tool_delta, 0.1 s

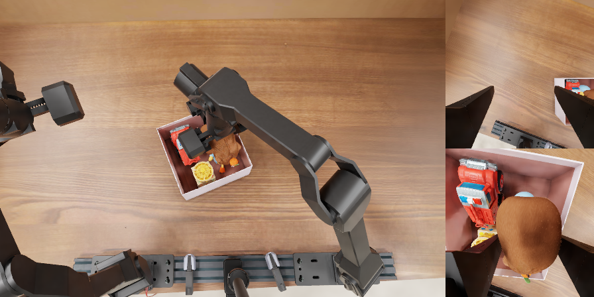R -6 676 243, -2 100 1, 86 1 51, 60. L -326 476 202, -15 93 33, 93 1 38, 85. Camera 787, 0 95 31, 100 0 0

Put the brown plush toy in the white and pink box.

R500500502500500500522 L500500500500500500499
